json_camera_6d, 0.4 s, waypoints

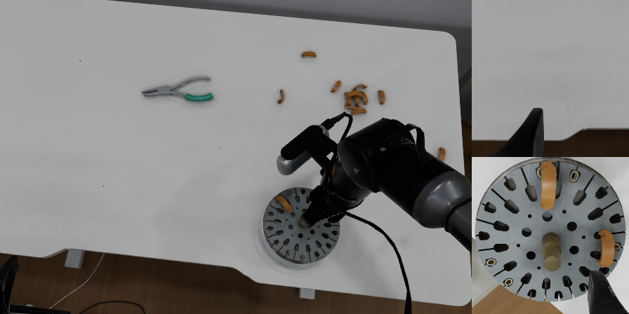R 150 69 640, 1 34 94, 77 -61 22, 29. L -326 129 494, 3 -47 88, 100 10 2, 100. Camera 787, 0 -34 -94
{"right": {"position": [0.150, 0.069, 0.640], "rotation": [-0.644, -0.717, 0.268, 0.765, -0.606, 0.217], "gripper": 0.029}, "left": {"position": [-0.326, 0.129, 0.494], "rotation": [0.092, -0.879, -0.468, 0.995, 0.096, 0.016], "gripper": 0.100}}

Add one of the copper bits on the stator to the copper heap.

{"right": {"position": [0.150, 0.084, 0.686], "rotation": [-0.676, -0.689, 0.261, 0.737, -0.637, 0.228], "gripper": 0.029}, "left": {"position": [-0.325, 0.129, 0.494], "rotation": [0.092, -0.879, -0.468, 0.995, 0.096, 0.016], "gripper": 0.100}}
